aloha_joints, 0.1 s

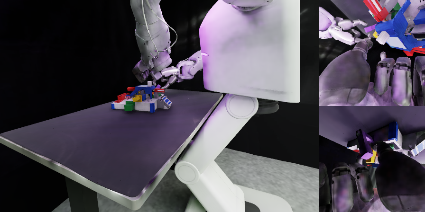R joints 76 -54 -19 98 -122 -27 -23, 473 -128 92, 41 36 -84, -84 -20 -50, 36, tips -41 -72 200, -38 -116 199, -18 -75 99, 1 -78 90, 19 -87 80. L joints 105 -45 -41 112 -57 -38 -23, 443 36 163, 16 -69 -70, 97 24 -2, 34, tips -46 74 198, -43 118 198, -17 75 101, 3 76 93, 21 82 84. Camera -30 775 243, 47 -85 -26, -88 -48 0
[1.826, -0.792, -0.724, 1.955, -0.988, -0.667, -0.403, 0.36, -0.046, 0.074, 0.198, -0.043, 0.118, 0.198, -0.017, 0.075, 0.101, 0.003, 0.076, 0.093, 0.021, 0.082, 0.084, 1.320, -0.946, -0.329, 1.707, -2.124, -0.468, -0.410, 0.39, -0.041, -0.072, 0.200, -0.038, -0.116, 0.199, -0.018, -0.075, 0.099, 0.001, -0.078, 0.090, 0.019, -0.087, 0.080]

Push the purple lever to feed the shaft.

[1.826, -0.792, -0.724, 1.955, -0.988, -0.667, -0.403, 0.39, -0.045, 0.075, 0.198, -0.043, 0.117, 0.198, -0.017, 0.075, 0.101, 0.003, 0.076, 0.093, 0.021, 0.082, 0.084, 1.317, -0.941, -0.329, 1.702, -2.124, -0.471, -0.409, 0.42, -0.041, -0.072, 0.200, -0.037, -0.115, 0.199, -0.018, -0.075, 0.099, 0.001, -0.078, 0.090, 0.019, -0.087, 0.080]
